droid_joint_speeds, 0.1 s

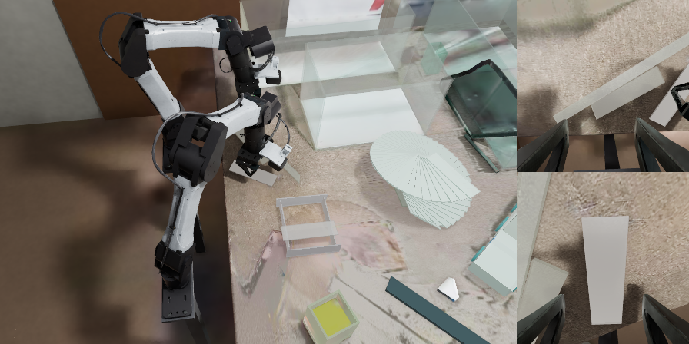R joints 53 120 93 -63 0 85, 243 88 49, 1 0 -100, -53 -85 -1, 70. L joints 8 75 66 -67 3 8, 258 257 160, 24 -1 -97, -1 -100 1, 60. Camera 159 -673 1082, 7 58 -81, 99 -12 0

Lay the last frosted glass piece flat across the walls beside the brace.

[0.05, 0.04, -0.13, 0.18, 0.00, 0.03, 0.28, 0.00, 0.00, 0.00, 0.00, 0.00, 0.00, 0.39]
